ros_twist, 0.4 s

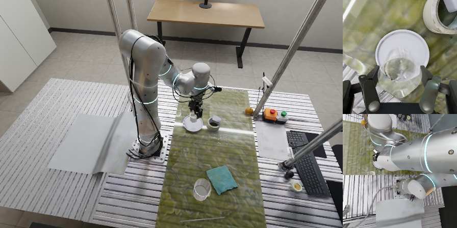R 276 249 104, 1 1 -100, 67 -75 0, 70. Camera 233 -563 1150, -10 60 -79, 99 15 0

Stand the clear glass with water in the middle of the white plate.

twist: {linear: {x: 0.001, y: -0.002, z: -0.044}, angular: {x: 0.01, y: 0.00, z: 0.00}}
gripper: {position: 0.096}
